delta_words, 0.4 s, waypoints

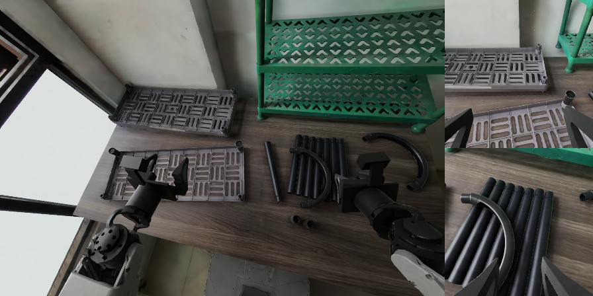R 224 508 122, -2 70 71, 100 -1 4, 41. L -219 397 162, 19 36 91, 98 1 -21, 89. Camera 623, -18 89 41, 98 20 0

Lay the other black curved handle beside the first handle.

R left 9 near 4 tipaway 0 open 1
